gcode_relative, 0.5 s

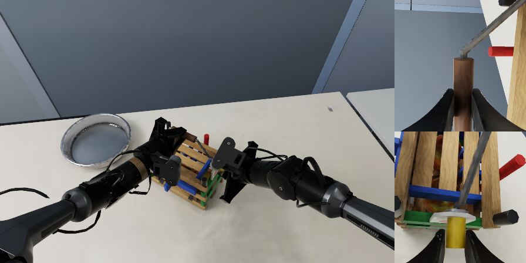R 355 -100 159, 52 39 -76, 78 -57 24, 16. L 428 7 232, 67 -71 -20, -17 12 -98, 17. Camera 0 7 746, 65 -7 -76, -10 -99 0

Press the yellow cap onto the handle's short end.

T1 G91 G1 X-0.3 Y0.2 Z-0.4 A-0.2 B0.3 C-0.2 S33.4
T2 G91 G1 X0.0 Y0.3 Z0.0 A-0.4 B0.3 C-0.6 S3.5
